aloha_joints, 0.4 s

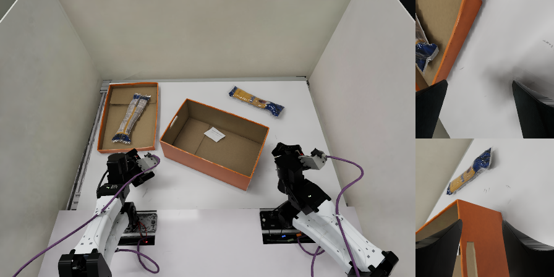R joints 36 23 22 -27 55 68, 226 -291 174, 89 -38 -26, -44 -58 -68, 51. L joints 1 35 10 -14 10 59, 231 308 47, 76 -16 -63, -61 -52 -59, 85. Camera -165 4 933, 51 -1 -86, -2 -100 0
[0.010, 0.606, 0.179, -0.249, 0.178, 1.028, 1.00, 0.621, 0.406, 0.392, -0.465, 0.966, 1.179, 0.60]

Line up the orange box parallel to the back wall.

[0.099, 0.996, 0.449, -0.081, 0.253, 0.845, 1.00, 0.627, 0.631, 0.637, -0.688, 0.849, 1.144, 0.61]
